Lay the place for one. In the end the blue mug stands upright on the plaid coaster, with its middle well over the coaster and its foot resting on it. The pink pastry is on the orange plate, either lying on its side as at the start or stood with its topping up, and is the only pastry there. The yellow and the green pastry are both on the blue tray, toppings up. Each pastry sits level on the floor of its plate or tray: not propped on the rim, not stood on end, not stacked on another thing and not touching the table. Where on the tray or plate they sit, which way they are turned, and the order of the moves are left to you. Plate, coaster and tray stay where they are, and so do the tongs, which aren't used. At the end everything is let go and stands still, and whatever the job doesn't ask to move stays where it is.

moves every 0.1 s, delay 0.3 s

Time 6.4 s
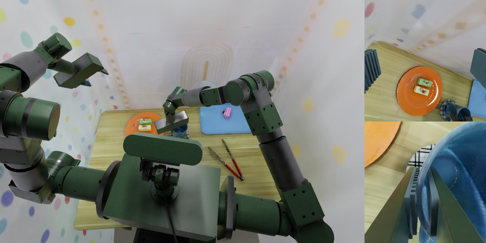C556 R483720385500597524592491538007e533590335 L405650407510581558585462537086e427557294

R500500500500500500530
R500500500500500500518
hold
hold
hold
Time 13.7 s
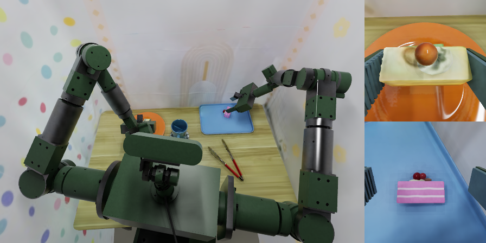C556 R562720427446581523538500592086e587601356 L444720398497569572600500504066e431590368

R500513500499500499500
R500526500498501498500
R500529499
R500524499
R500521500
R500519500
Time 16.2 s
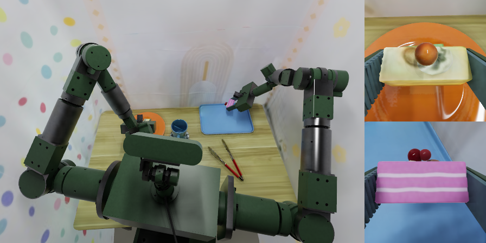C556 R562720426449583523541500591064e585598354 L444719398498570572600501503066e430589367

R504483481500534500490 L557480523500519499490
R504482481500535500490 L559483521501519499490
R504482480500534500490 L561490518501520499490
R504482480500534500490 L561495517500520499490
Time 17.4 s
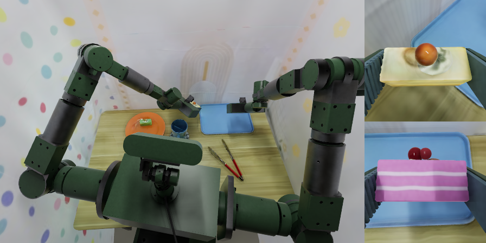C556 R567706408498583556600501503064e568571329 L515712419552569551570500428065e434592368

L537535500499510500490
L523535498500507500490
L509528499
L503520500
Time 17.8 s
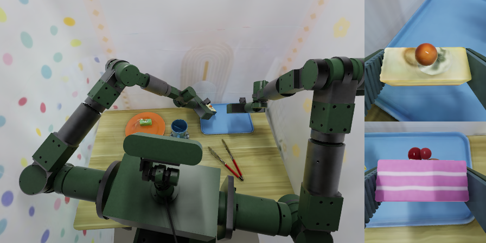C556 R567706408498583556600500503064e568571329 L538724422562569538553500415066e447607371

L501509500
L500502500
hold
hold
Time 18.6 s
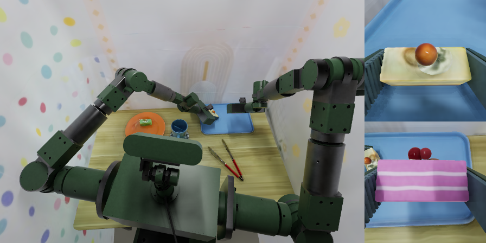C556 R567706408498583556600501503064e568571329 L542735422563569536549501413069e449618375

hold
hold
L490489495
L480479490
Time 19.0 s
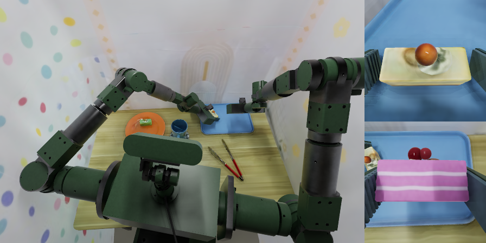C556 R567706408498583555600500504064e566572329 L542735422563569536549501413083e449617375

L464471494499493501500
L451469496498486503500
L444471500498482504500
L444476502498480503500
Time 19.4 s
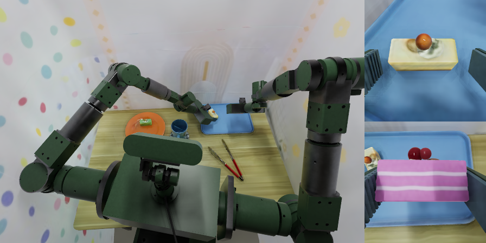C556 R567706408498583555600500504064e566572329 L535730419562569536551500414083e444611375

L440479501498478503500e482466483
L439481500498477503500
L438484498497476502500
L438485498497476502500
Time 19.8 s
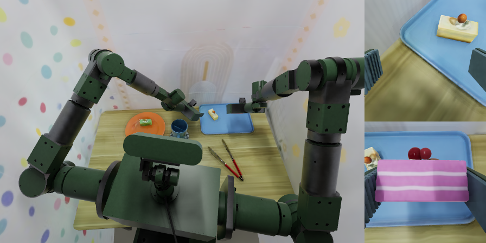C556 R567706408498583555600500504064e565572329 L512719418547574549572500431083e437594368

L438488496498477502500e476481494
L438490494498477501500e473485498
L437494491498477500500
L439496491498477500500
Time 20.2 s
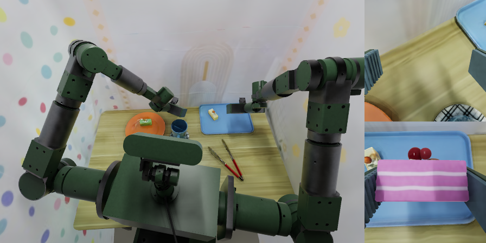C556 R567706408498583555600500504064e565572329 L486713417525577558592500460083e430583361

L439503488498478501500
L440509486499479501500
L458520488500486500500
L475528493500492500500
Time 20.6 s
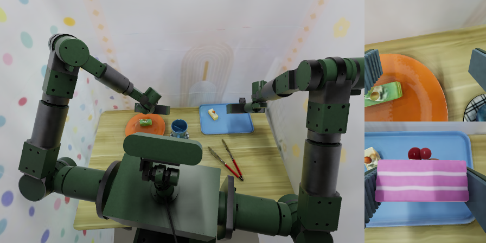C556 R567706408498583555600500504064e565572329 L460711412504579561600499493083e422578360

L489519496499497501500e501516517
L496506498e496506508
hold
hold
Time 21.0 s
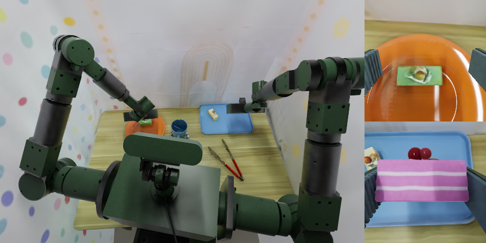C556 R567706408498583555600500504064e565572329 L444718408493579560599499513083e422581363

hold
Re491501500 L501514499
Re491501500 L501527499501501500500
L501529498
L500526499e504526520
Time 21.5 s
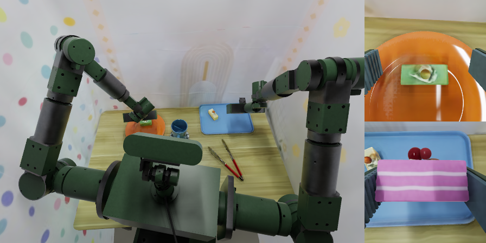C556 R567706408498583555600501503064e565572329 L443720408492580560599500514083e422584366

L500522499e500523518
L500519499
L500510500499500500472
L500503500500500500472
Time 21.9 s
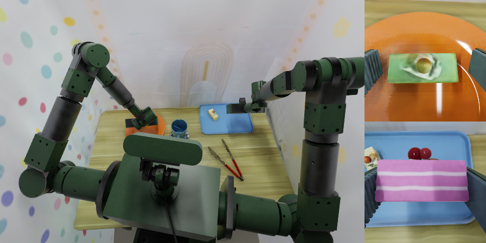C556 R567706408498583555600500504064e563572328 L443731407492579561599500512083e426593373

L500500500500500500486
L500500500500500500491
L499500500500500500492
L500500500500500500492
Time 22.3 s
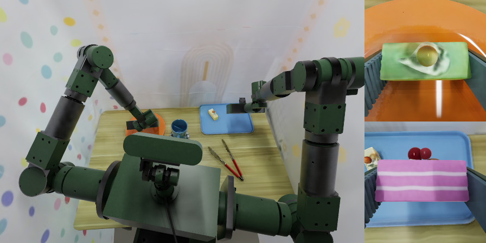C556 R567706408498583555600500504064e563572328 L443735407492579560599500513064e426597376

L500487500
L500475500
L500465501
L500460501
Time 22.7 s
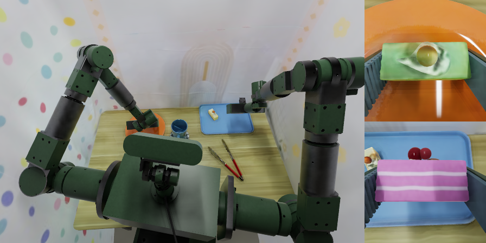C556 R567706408498583555600500504064e563572328 L443735407492579560599500512064e426597376

L499476501
L499493501
hold
hold
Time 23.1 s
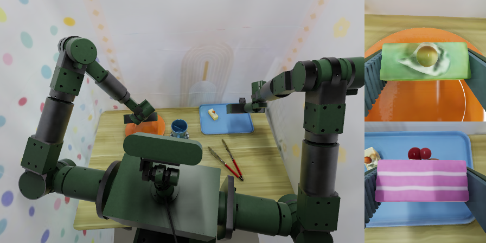C556 R567706408498583555600500504064e563572328 L443721408492579561599500512064e421585368

hold
Re493501500 L516495506500510500490
Re493501500 L531490511500519500490
L546486515500526499490
L555484517500531499490
L560486515501533499490
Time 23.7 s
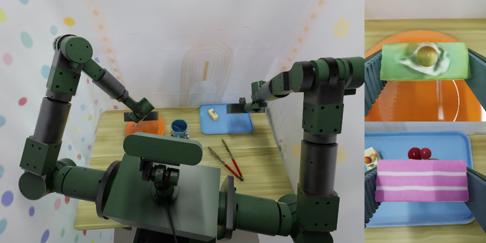C556 R567706408498583555600501503064e562572328 L447719409498580560600501503064e420583366

L562490511501533500490
L563495506500532500490e522501493
L564499502500531500490
L563504496500530500490
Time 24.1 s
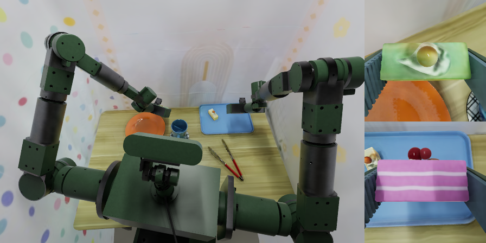C556 R567706408498583555600500503064e562572328 L471713415526579555590500457064e418580364

L564508494500530500490
L563514491500528500490
L562518488500527500490
L558526486499525501490
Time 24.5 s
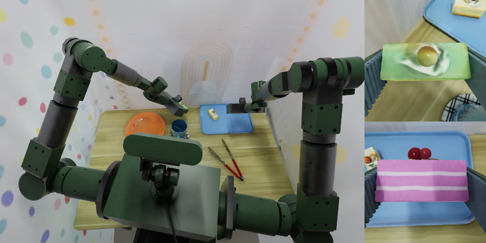C556 R567706408498583555600500504064e562572328 L499713416549579537561500421064e431584362

L555531485500523501490
L538535487500516500490e516540518
L522536491499509500490e506536521
L508527496499504500490
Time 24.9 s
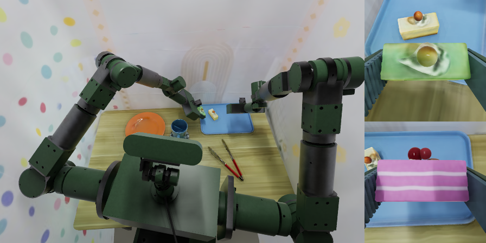C556 R567706408498583555600500504064e561572328 L525721413559579516526500404064e446596364

L502519498
L500509500
L500503500
hold
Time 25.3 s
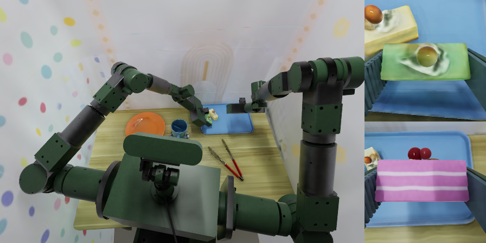C556 R567706408498583555600500504064e561572328 L533733410560579509514500401064e450609370

hold
hold
Re495501500 L501500500500500500517
Re495501500 L501500500500500500517
L500500500500500500508
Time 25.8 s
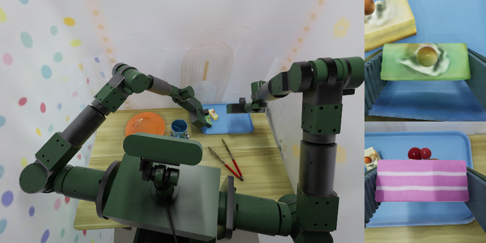C556 R567706408498583555600500504064e561572328 L533735410560579508514499401064e450610371

hold
hold
hold
L490487499
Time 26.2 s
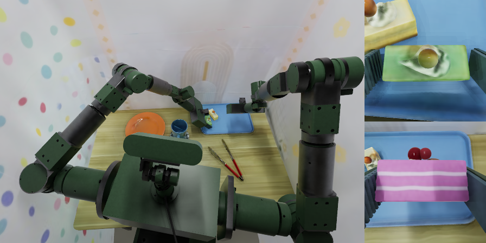C556 R567706408498583555600500503064e560572328 L533735410561579508514500401080e449609370

L480474498
L469461499501496501500
L461455497500493502500
Re509499501 L455452498500491502500
Re510499501 L453453499500489502500e471450471
R482505504 L452455497500486503500
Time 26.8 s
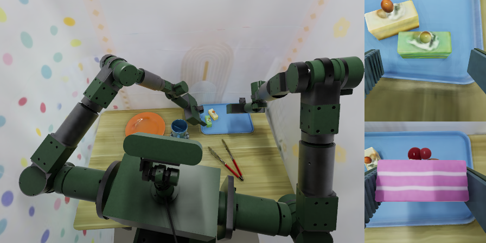C556 R567706408498583556600500504064e560572328 L523724408559580510517500401080e443598367

R463509508500502500490 L451458497500486503500
R447512509 L448459496500485503500e479461455
R439513510500501499490 L447461496500484503500
R435513509e477517513 L446464495500484503500
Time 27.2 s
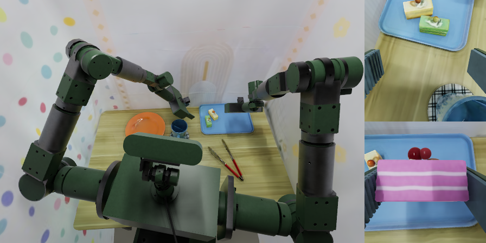C556 R565706409498583556600500503064e561573328 L506707407554582518532500405080e434580355

R433513507500499500490e472518512 L445465494499483502500
R434510504500497500490 L444468493499484502500
R433509502499494500490 L442471492499484502500
R433507499499492500490 L441474492500483501500e482486456
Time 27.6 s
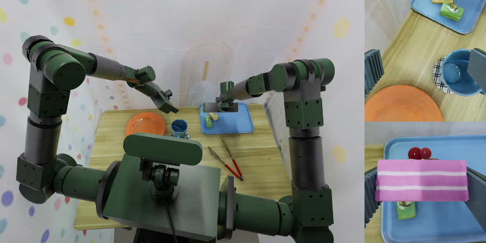C556 R540711413500583556600500501064e556578334 L483692404545585528553500415080e428565335

R434507496499491500490e483518509 L440477491500483501500e481488459
R433505494500489500490 L439481489500483501500
R435504492500487500490 L439484490500483500500
R436503488499484500490e496519514 L440488489500484500500
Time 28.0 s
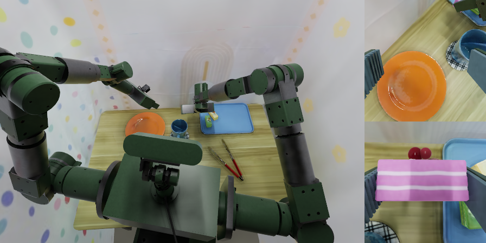C556 R512715415495583556600499509064e548586339 L459680400535586537573499432080e423558315

R435503486499482500490e499521517 L438490487500484500500
R436504484500481500490 L447493489500487500500e482497479
R438506482500479500490 L457495491501489500500e482497485
R439512479499477500490e500534522 L477497495501494500500
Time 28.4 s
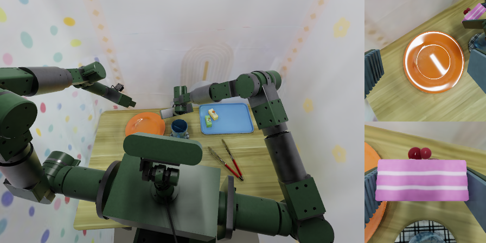C556 R479717410482583553595499532064e541595344 L429673394522587544589500454080e418555299

R442518478499477501490e501543525 L494499499
R460529483499484501490
R478536490499491500490
R493529496499496499490
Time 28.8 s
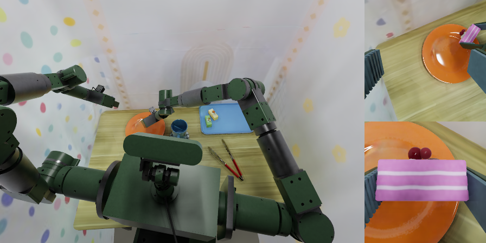C556 R452721402466583545579499562064e538607350 L414671391516586548594500467080e413554293

R500519499
R502508502
R503501503 Le494499501
R503499502 Le494499501
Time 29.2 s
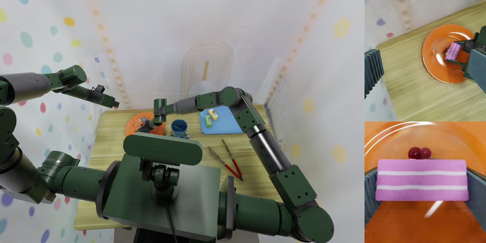C556 R443733397460583539570500571064e536620355 L414671391516586548594500467080e413554293

R503499502
R503499502
R503499503
hold
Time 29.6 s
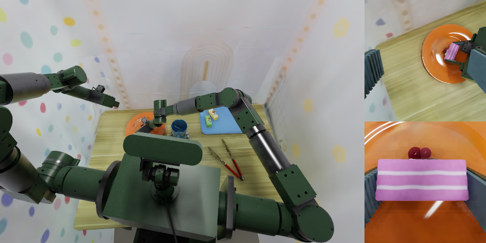C556 R443735397460583539570500571064e536622356 L414671391517586548594500467080e411554293

hold
hold
hold
R500500500500500500517
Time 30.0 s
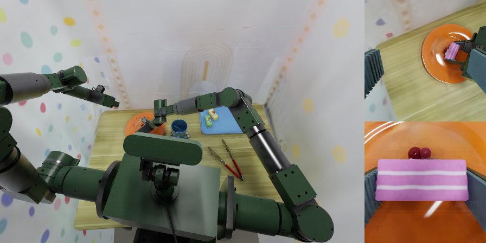C556 R443735397460583539570500571064e536622356 L414671391517586548594500467080e411554293

R500500500500500500517
R500500500500500500507
hold
hold
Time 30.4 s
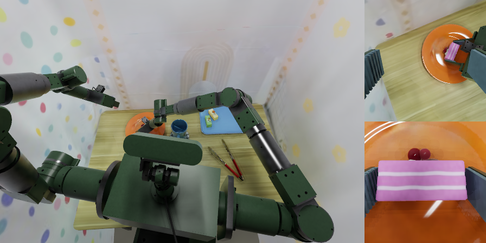C556 R443735398460583539570500571077e537622356 L414671391517586548594500467080e411554293

hold
R507483493
R514467486
R513455489
R511450492
R506470497e517484499
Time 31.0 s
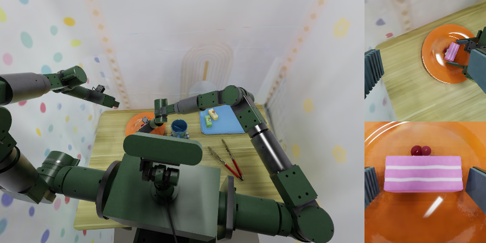C556 R445730395460583539570500571081e538618356 L414671391517586548594500467080e411554293

R502492501e507499502
hold
hold
hold
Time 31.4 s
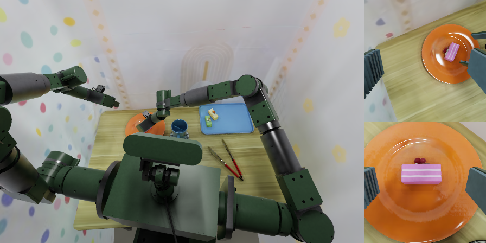C556 R449715393460583540570500571081e545606353 L414671391517586548594500467080e411554293

hold
hold
hold
hold
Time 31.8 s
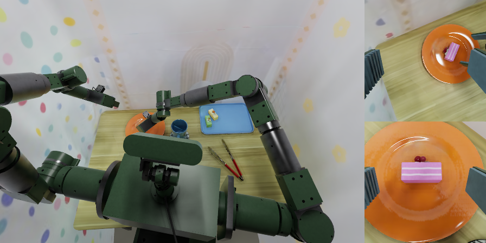C556 R449716393460583539570500571081e545607354 L414671391517586548594500467080e411554293

hold
hold
hold
hold
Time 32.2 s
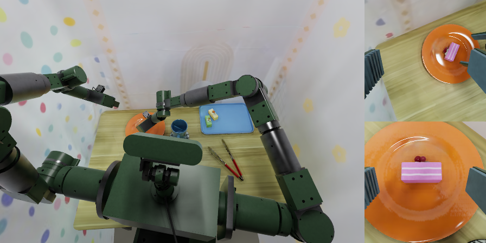C556 R449716393460583539570500571081e545607354 L414671391517586548594500467080e411554293

hold
hold
hold
hold
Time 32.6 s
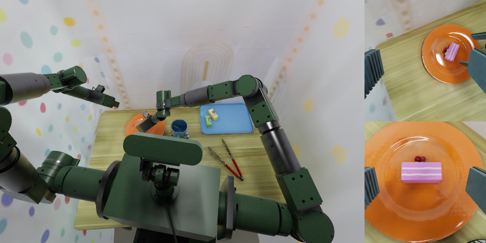C556 R449716393460583539570500571081e545607354 L414671391517586548594500467080e411554293

done
